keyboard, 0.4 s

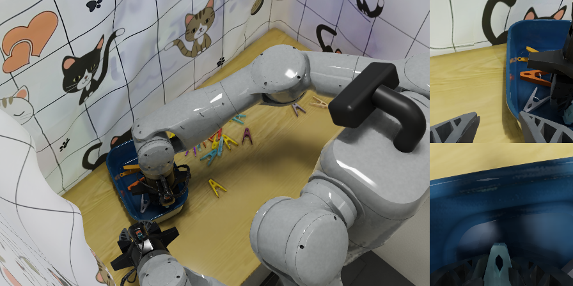R -132 1082 475, 3 99 -13, -95 -1 -31, 20. L -184 962 352, -42 57 71, 86 0 51, 30. Camera 1102, 0 86 51, 100 0 0

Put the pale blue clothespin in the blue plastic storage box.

R> r2 w1 z13 L> x1
